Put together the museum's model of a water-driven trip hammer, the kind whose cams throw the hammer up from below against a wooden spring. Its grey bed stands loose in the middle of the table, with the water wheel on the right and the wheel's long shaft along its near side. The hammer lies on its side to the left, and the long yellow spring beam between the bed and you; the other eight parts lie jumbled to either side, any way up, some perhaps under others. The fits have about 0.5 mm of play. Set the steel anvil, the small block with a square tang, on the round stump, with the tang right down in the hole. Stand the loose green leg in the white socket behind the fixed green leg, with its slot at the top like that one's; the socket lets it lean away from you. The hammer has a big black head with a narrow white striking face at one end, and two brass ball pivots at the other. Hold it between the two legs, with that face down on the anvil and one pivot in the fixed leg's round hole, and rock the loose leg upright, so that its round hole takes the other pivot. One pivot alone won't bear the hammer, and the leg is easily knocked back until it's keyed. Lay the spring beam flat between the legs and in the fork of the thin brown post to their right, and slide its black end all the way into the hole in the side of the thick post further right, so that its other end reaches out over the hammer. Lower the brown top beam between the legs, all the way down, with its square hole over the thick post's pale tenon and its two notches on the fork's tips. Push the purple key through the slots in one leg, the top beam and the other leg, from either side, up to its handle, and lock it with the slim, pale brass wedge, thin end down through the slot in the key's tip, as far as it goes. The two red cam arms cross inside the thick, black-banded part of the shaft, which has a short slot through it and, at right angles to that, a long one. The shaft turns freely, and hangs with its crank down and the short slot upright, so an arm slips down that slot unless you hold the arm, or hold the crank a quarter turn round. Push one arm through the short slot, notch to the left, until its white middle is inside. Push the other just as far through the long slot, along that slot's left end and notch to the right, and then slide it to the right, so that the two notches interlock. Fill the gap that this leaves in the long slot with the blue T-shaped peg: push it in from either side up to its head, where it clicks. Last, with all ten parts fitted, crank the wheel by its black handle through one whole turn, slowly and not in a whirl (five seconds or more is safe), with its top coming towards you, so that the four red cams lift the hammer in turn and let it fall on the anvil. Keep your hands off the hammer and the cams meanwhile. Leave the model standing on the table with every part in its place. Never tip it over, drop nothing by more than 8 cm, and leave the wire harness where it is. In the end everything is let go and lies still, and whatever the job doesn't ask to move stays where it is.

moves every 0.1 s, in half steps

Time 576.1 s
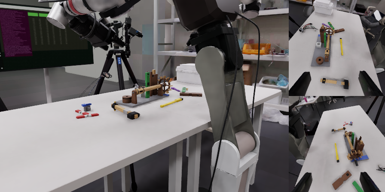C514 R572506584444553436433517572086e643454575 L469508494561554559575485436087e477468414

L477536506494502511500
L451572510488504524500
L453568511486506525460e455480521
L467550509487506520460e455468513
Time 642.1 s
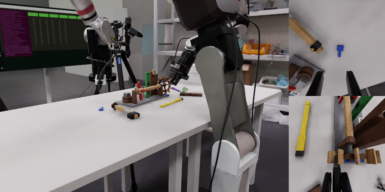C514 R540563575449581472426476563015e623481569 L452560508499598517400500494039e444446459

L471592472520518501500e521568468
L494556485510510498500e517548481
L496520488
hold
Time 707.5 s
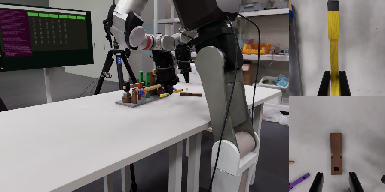C514 R562560578519598496478500402044e601462595 L529563528518597519576499435013e482491464

L459392525
L451396524
L438406528
L428414532e428444530
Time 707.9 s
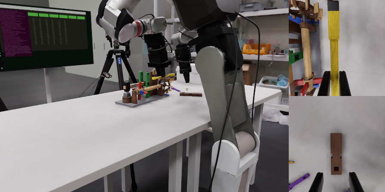C514 R562560578519598496478500402044e601462595 L519543532518596519576498436013e471485467

L413430536e421432528
L403442541
L397470542
L394492545
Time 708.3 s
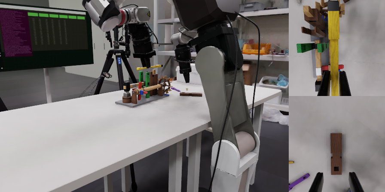C514 R562560578519598496478500402044e601462595 L500534539518596520576499435013e460474470

L413516536e467458509
L436528530e478468514
L471532519
L496526515
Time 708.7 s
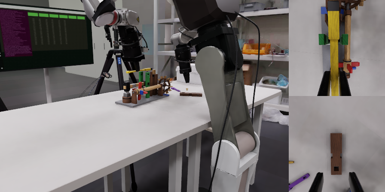C514 R562560578519598496478500402044e601462595 L489540544518596520577499436013e456470471

L507512509
L501504504
hold
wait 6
L501502504500502502490
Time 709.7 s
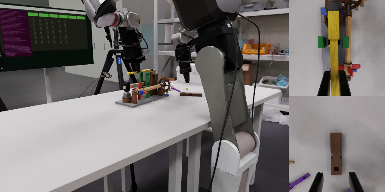C514 R562560578519598496478500402044e601462595 L490541545517596520576500436013e457470472

L501502504
L501502504
L498504502
L498504500
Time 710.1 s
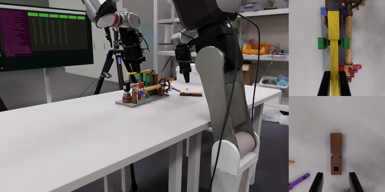C514 R562560578519598496478500402044e601462595 L490541545517596520576500435013e457471473

L500504500e492488503
L500506500e493488505
L498504498
L498504498
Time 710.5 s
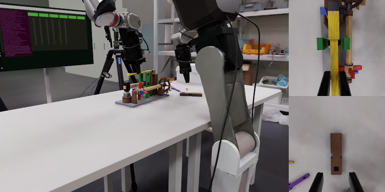C514 R562560578519598496478500402044e601462595 L490542545517596521576501435013e457470474

L498506500
L498506500
L502506500
L502506498
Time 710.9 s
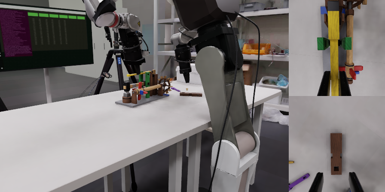C514 R562560578519598496478500402044e601462595 L490543545517596521576501435013e457470474

L502506498
L500506498
L500506500
L500506500
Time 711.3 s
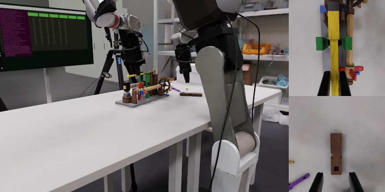C514 R562560578519598496478500402044e601462595 L490544545517596521576501435013e457470474

L500506500
L500508498
L502506498
L502504498
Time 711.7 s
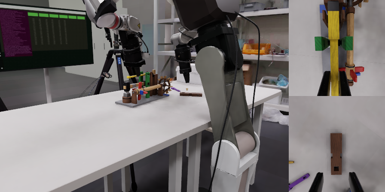C514 R562560578519598496478500402044e601462595 L490546545517596521576501435013e457471474

L500506500
L500506500
L500506498
L500506498
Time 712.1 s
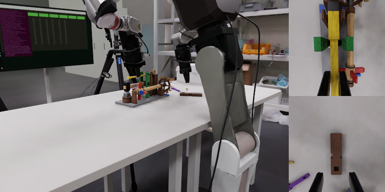C514 R562560578519598496478500402044e601462595 L490547545517596521576501435013e458471474

L500508498
L500506500
L500504500
L500504500
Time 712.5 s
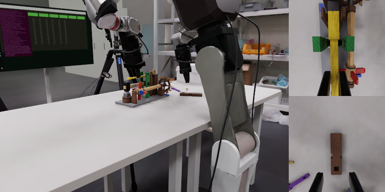C514 R562560578519598496478500402044e601462595 L490547545517596521576501435013e458471474

L500506498
L500508498
L500508498
L500506500
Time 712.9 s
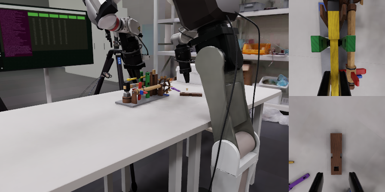C514 R562560578519598496478500402044e601462595 L490549545517596521576501435013e458472474

L500504500
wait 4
L502502500
L502502502
L505502503
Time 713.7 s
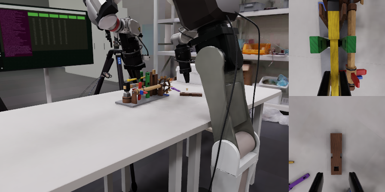C514 R562560578519598496478500402044e601462595 L490549545517596520576501435013e459472474

L503502504
L503500504
L505500505
L505500505
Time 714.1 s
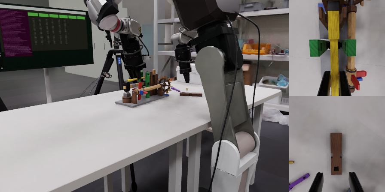C514 R562560578519598496478500402044e601462595 L491550546517596521576500435013e459473475

L503500506
L503500504
L503498504
L503498504
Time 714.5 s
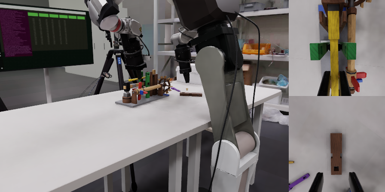C514 R562560578519598496478500402044e601462595 L491550547517596521576500435013e460473476

L505500503
L505500503
L503500504
L503500506
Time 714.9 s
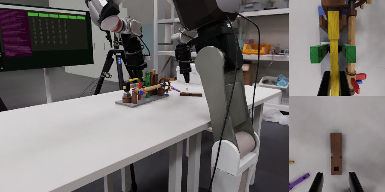C514 R562560578519598496478500402044e601462595 L492550548517596521576500435013e460473476

L503500504
L505500503
L505500503
L503500504
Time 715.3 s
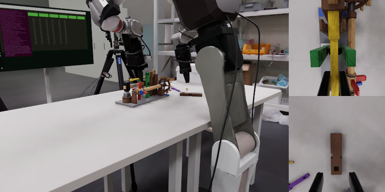C514 R562560578519598496478500402044e601462595 L493550549517596521576500435013e461473477

L503500504
hold
L500500500
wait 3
R502524500 L500500500500500500514
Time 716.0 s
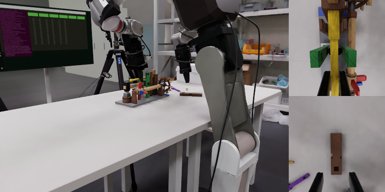C514 R562561578519598496478500403044e601462595 L493550549517596520576500435014e461473478

R502546500 L500500500500500500509
R507556493 L500500500500500500506
R507556495
R505534495 L497474496
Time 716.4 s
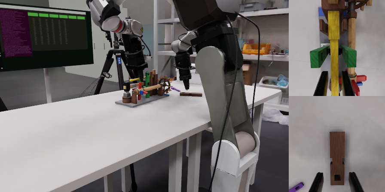C514 R562571578519598496478500403044e599467592 L493549548517596520576500435022e460473477

R503512495 L493448491
R501502496 L489434492
L489436492
R501502496 L493462497
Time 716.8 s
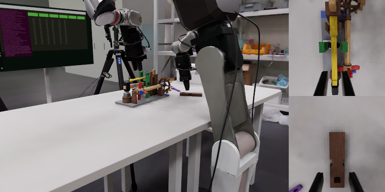C514 R562571578519598496478500403044e598468592 L491538547517596520576500435022e456468475

R501502496 L496486501
hold
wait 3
R500512500
R500524500500498498500
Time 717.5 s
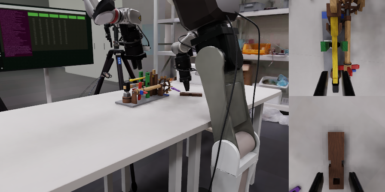C514 R562573578519598496478500402044e598469591 L491537547517596520576500435022e456468475

R502528502
R500528500
R500522500
R500516500
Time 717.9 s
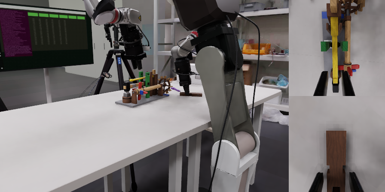C514 R562578578520598496479500402044e596472589 L491537547517596520576500435022e456468475

R500508502
hold
R500500502500500500477
R500500500500500500477
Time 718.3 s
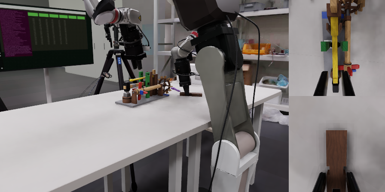C514 R562579578520598496479500402034e596472589 L491537547517596520576500435022e456468475

R502500502500500500486
R502500502500500500489
R500500500500500500489
R500500500500500500489
R500488500
R500476500
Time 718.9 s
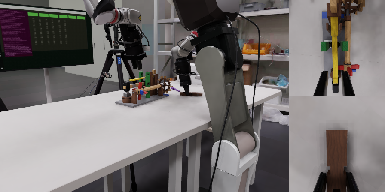C514 R563578577520598495479500402033e596471589 L491537547517596520576500435022e456468475

R498452500
R494432503
R495454505
R494486503
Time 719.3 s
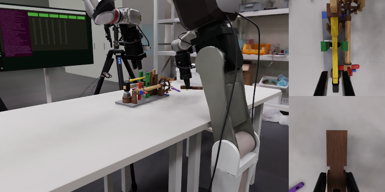C514 R563569578520598495479500402033e599466593 L491537547517596520576500435022e455467474

R496498501
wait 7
R479458495502518502490 L468500466498500502500
R460418492505536503490 L437500431495500505500
R441406495507550507490 L422504413491498505500
